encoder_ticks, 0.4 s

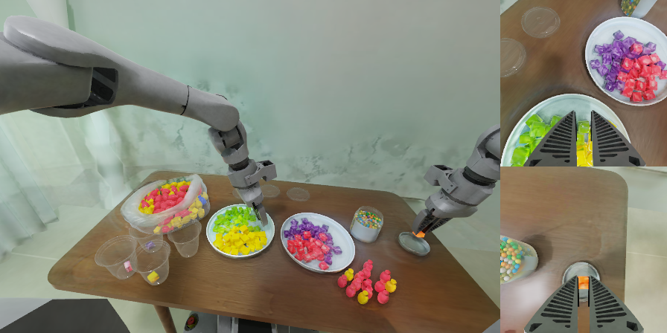R joints 48 -83 -144 -89 102 -65 -9, 208 -529 66, 21 -3 -98, 0 -100 3, 18. L joints -20 22 120 -87 -98 49 -12, 266 -28 49, 7 -30 -95, -91 -42 6, 27. Base. Camera -241 26 555, 86 -2 -50, -1 -100 2
2591,1102,405,1035,3207,1306,1947,18,1821,2295,3415,1060,936,2602,1914,27,0,0,2048

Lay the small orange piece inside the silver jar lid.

2629,1129,309,1037,3226,1352,1956,11,1834,2296,3416,1062,936,2591,1924,27,0,0,2048
